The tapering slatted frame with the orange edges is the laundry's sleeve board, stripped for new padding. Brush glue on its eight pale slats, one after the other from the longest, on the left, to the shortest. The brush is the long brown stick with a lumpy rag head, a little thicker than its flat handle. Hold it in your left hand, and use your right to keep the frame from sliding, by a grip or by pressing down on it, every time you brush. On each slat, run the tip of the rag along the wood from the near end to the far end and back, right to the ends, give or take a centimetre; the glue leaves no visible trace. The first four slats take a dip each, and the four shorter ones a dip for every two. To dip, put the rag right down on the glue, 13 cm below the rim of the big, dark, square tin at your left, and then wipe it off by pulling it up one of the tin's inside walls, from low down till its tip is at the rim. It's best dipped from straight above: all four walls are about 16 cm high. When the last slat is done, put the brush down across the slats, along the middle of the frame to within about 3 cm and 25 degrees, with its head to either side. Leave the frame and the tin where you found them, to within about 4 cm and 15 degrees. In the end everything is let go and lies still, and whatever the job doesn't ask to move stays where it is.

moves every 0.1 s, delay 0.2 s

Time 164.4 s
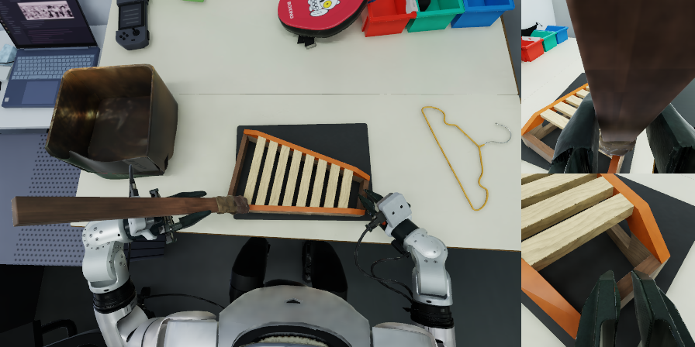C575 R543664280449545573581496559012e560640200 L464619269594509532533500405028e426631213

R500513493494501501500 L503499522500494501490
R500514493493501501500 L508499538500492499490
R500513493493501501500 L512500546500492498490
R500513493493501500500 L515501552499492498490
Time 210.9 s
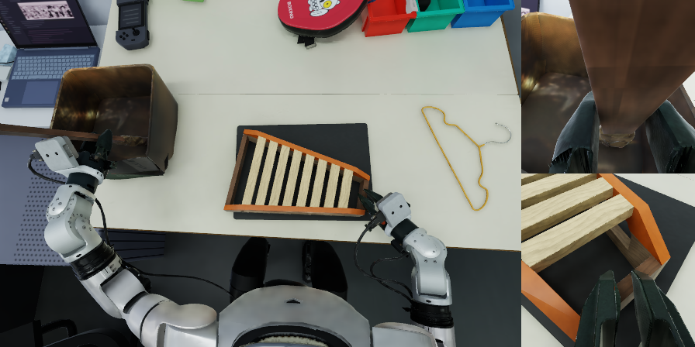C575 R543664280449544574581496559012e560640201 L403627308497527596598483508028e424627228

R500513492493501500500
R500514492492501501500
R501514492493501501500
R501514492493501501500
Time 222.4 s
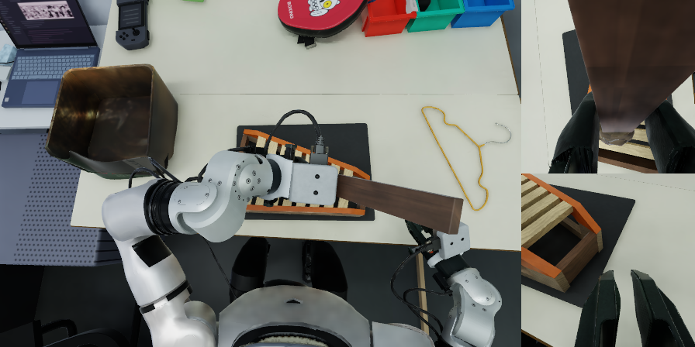C575 R564652267469541586595503532012e557635187 L506617281543588522485531406028e451587261

R506498495500505500500 L482539523503492539490
R507497495500505499500 L479543521503492539490
R508497495499505499500 L477544520503491539490
R510496495499505499500 L478543516503492532490
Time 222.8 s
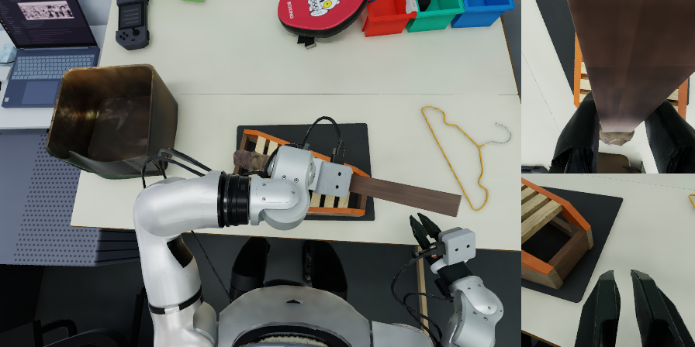C575 R566652265475541588596502527012e555635185 L501634287494596526476524406028e467584262

R512495495499505500500 L481540515503493526490
R510496496500505500500 L487530511503495515490
R508497497500504500500 L494520510504497507490
R504499498 L498510509504498501490
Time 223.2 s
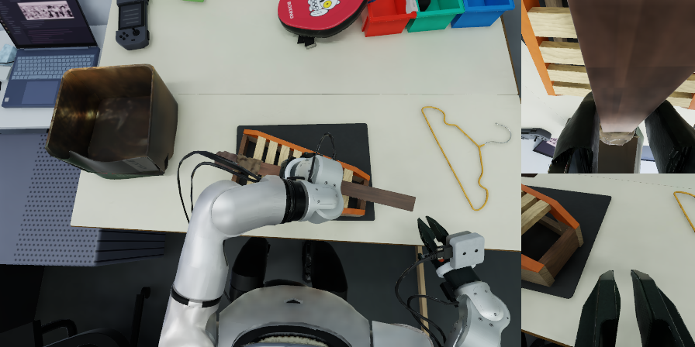C575 R570650264481542589598501521012e555634184 L495652289460588525474515405028e480592263

R502500498 L501507507503499500490
L502501506
L503497506
L503495506
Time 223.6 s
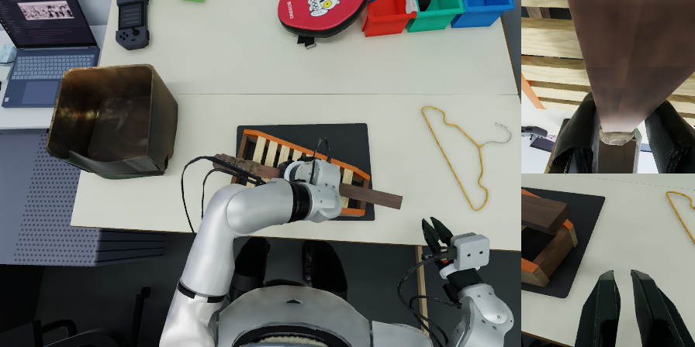C575 R571650263482542589598500519012e555634184 L493657290458587525475516404028e482597263

L503495505
L503495504
L503495504
L503495504
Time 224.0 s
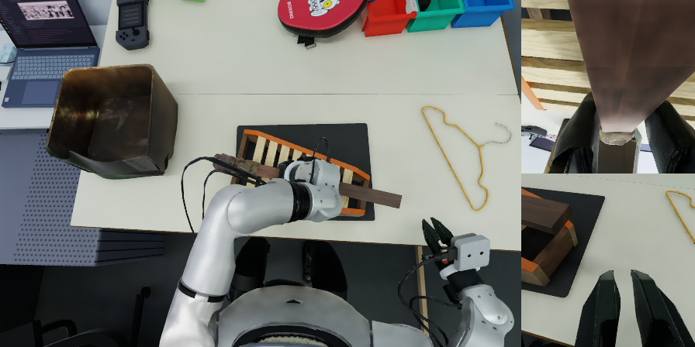C575 R571650263482542589598501519012e554634184 L494657290458587525476516404028e483597263

L502496503
L501498501
hold
hold
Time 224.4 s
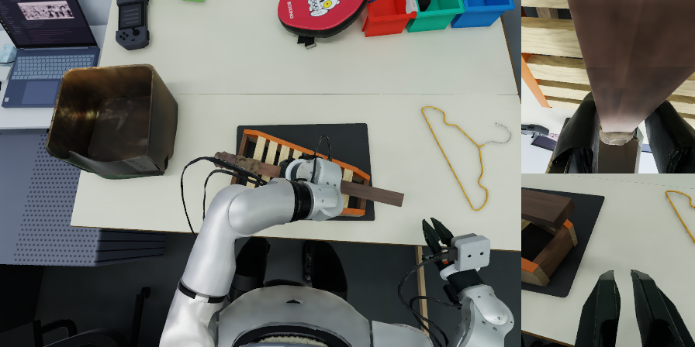C575 R571650263482542589598501519012e554634184 L494655291458587526476517405028e483597263

hold
L500500500500500500525
L500500500500500500525
L500500500500500500521
hold
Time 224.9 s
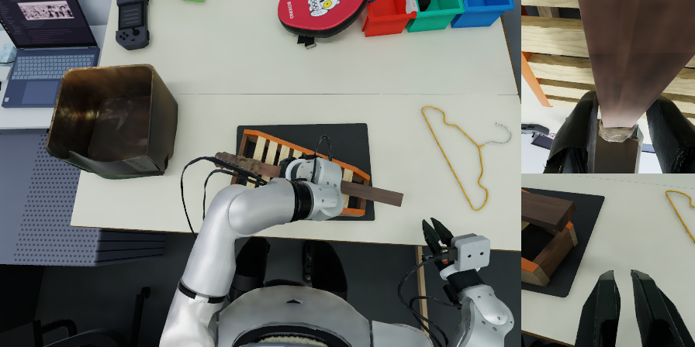C575 R571650263482542589598501519012e554634184 L494655291458587527476518405050e483596263

L501495499
L502490499
L504477496
L505468494
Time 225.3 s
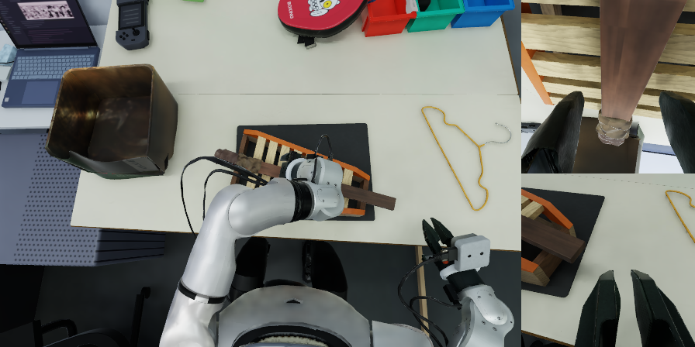C575 R571650263482542589598501519012e554634184 L495653291458586528475519405052e483594262

L506462492
L507461491497500499500
L505471492497500499500
L504482493497499499500
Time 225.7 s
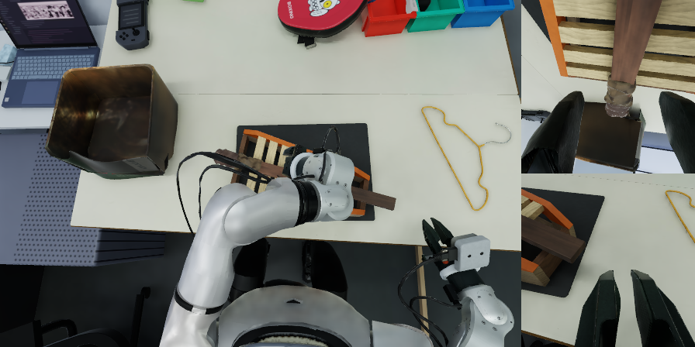C575 R571650263482542589598501519012e554634184 L497639290458586530475520405052e484586259

L501494495497499499500e503491493
L501498498e503494495
L499502499
L499502500
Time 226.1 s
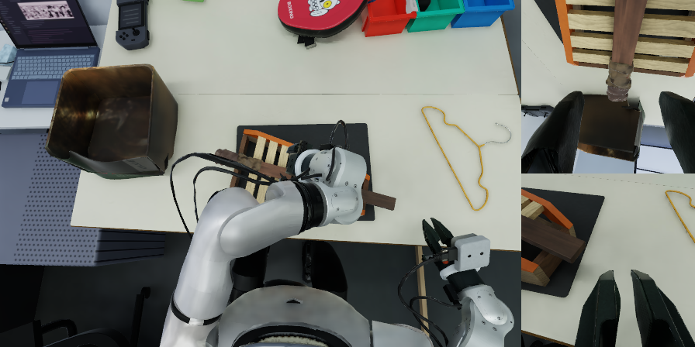C575 R571650263483542589598501519012e554634184 L498634289459586528475519405052e485580257

hold
hold
hold
hold
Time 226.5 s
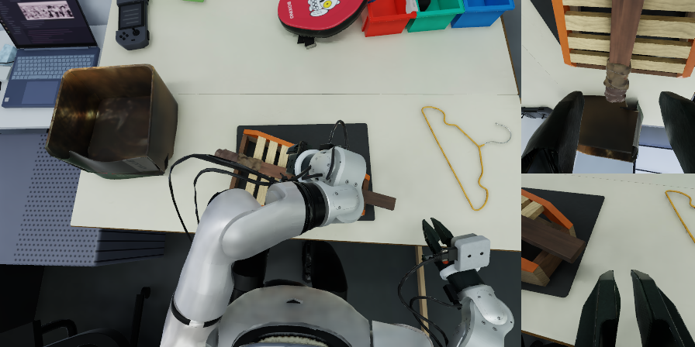C575 R571650263483542589598501519012e554634184 L498634289459587527475518405052e485580256

hold
hold
hold
hold
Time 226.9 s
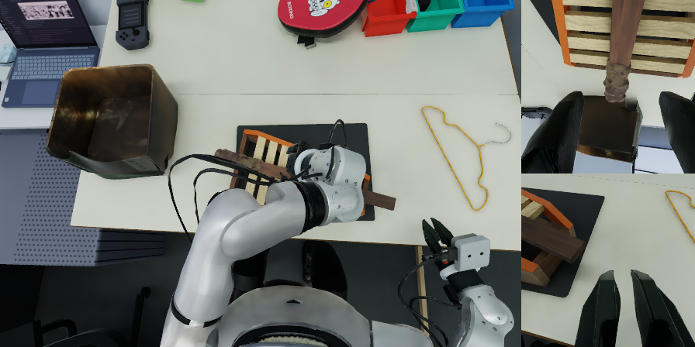C575 R571650263483542589598501519012e554634184 L498634289459587527476518405052e485580256

hold
hold
hold
hold
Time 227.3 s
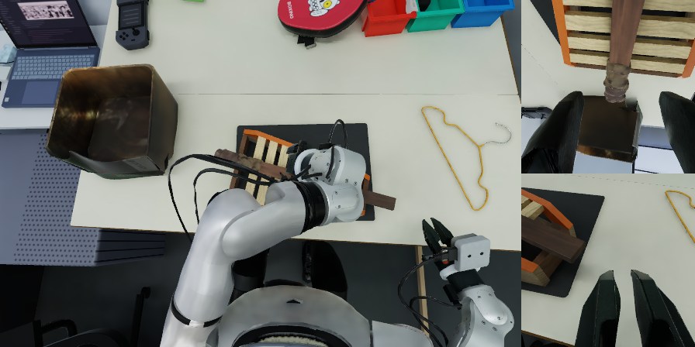C575 R571650263483542589598501519012e554634184 L498634289459587527476518405052e485580256

hold
hold
hold
hold
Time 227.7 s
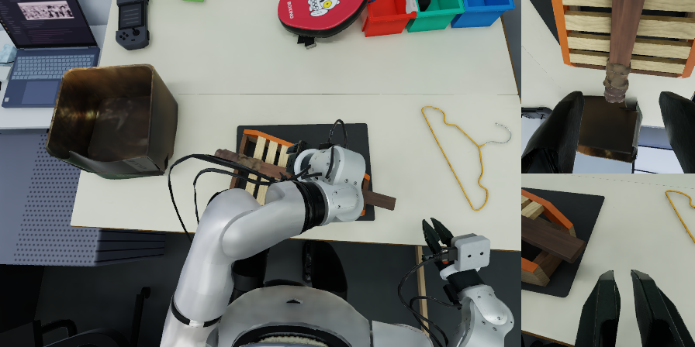C575 R571650263483542589598501519012e554634184 L498634289459587527476518405052e485580256

done
